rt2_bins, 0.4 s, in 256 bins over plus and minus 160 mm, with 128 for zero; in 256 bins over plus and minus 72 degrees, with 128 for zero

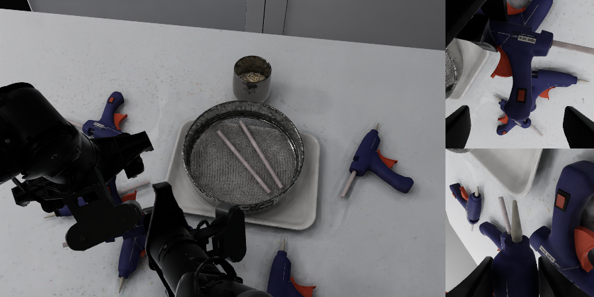R 293 107 75, 60 54 -59, -61 -18 -77, 30. L 290 163 183, 32 3 -95, -53 83 -16, 76. Camera 4 -47 718, 56 10 -82, 17 -98 0

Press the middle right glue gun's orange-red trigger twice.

0 128 136 139 138 106 116 255 128 128 128 128 128 128 70
